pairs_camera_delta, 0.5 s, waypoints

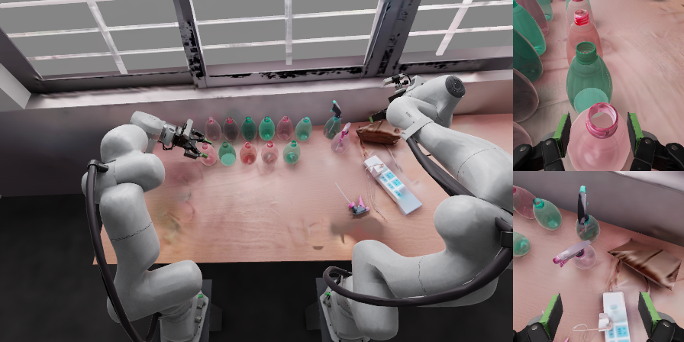R 489 -220 1143, -19 4 98, 91 -38 19, 88. L -223 -98 1340, 87 35 36, -14 85 -50, 67. Camera 1219, -2 -49 -87

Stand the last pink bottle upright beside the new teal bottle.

R: position x=+0 y=+0 z=+0 grip=-1 | L: position x=-2 y=+3 z=+7 rotation rx=-0.7 ry=-0.3 rz=+0.0 grip=-40
